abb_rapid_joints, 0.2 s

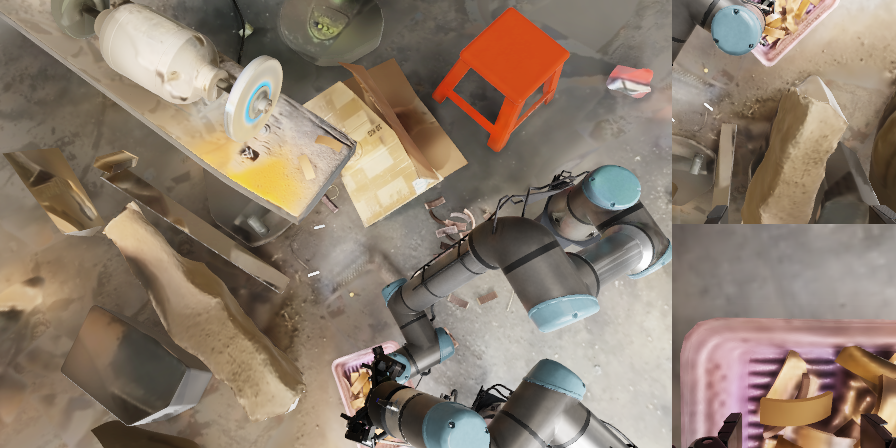R joints 141 -35 95 -150 -90 8, 305 274 76, 0 0 -100, -68 73 0, 77. L joints 72 -125 112 -102 -83 -16, 376 360 677, 44 0 -90, 0 100 0, 87. Camera 410 376 1716, 11 -26 -96, -92 -40 0
T_ROB_R: MoveAbsJ [140.5,-35.2,95.3,-149.8,-90.2,7.7], vmax, fine, tool0;
T_ROB_R: g_MoveTo 77.4;
T_ROB_L: MoveAbsJ [72.2,-125.2,112.1,-102.1,-82.6,-15.8], vmax, fine, tool0;
T_ROB_L: g_MoveTo 87.4;

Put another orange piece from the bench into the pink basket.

T_ROB_R: MoveAbsJ [138.1,-45.4,98.9,-143.4,-89.9,7.4], vmax, fine, tool0;
